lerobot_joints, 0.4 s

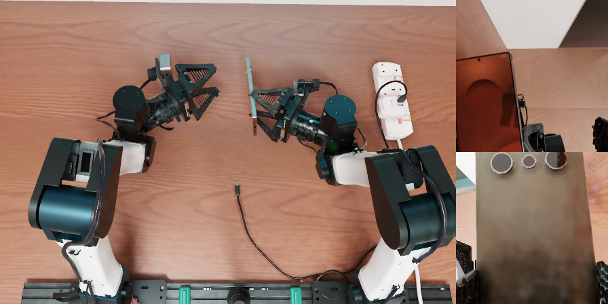R joints 13 111 40 59 -50 86, 396 -35 129, 46 88 -14, -14 -8 -99, 77. L joints -9 112 44 70 50 -91, 430 62 169, 54 -84 1, -2 0 100, 95. Camera 31 35 888, 32 -1 -95, 1 -100 1
{"right_j1.pos": 12.9, "right_j2.pos": 111.0, "right_j3.pos": 40.5, "right_j4.pos": 59.2, "right_j5.pos": -49.7, "right_j6.pos": 86.1, "right_grip.pos": 81, "left_j1.pos": -9.2, "left_j2.pos": 112.3, "left_j3.pos": 44.5, "left_j4.pos": 70.1, "left_j5.pos": 49.6, "left_j6.pos": -90.9, "left_grip.pos": 99}

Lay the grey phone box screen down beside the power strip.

{"right_j1.pos": 9.4, "right_j2.pos": 101.2, "right_j3.pos": 42.3, "right_j4.pos": 37.3, "right_j5.pos": -50.2, "right_j6.pos": 65.8, "right_grip.pos": 38, "left_j1.pos": -1.1, "left_j2.pos": 106.3, "left_j3.pos": 35.3, "left_j4.pos": 72.0, "left_j5.pos": 59.3, "left_j6.pos": -91.3, "left_grip.pos": 100}
